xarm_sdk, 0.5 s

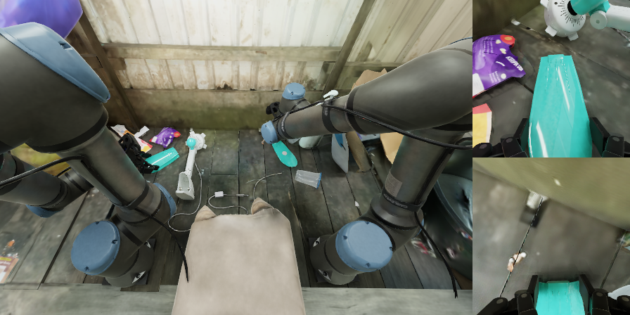R 531 -214 20, 12 3 -99, 39 -92 2, 52. L 393 353 32, 39 -47 -79, -79 -62 -2, 75. Camera -118 0 765, 59 -2 -81, -1 -100 1
right.set_servo_cartesian([530.8, -214.2, 19.7, 179.1, -6.9, 23.0])
right.set_gripper_position(506)
left.set_servo_cartesian([393.5, 352.9, 32.5, -178.2, -38.0, -53.1])
left.set_gripper_position(730)

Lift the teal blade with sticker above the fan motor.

right.set_servo_cartesian([527.3, -206.5, 55.2, 179.1, -6.7, 19.9])
right.set_gripper_position(382)
left.set_servo_cartesian([392.8, 350.9, 35.5, -178.8, -38.5, -52.1])
left.set_gripper_position(850)
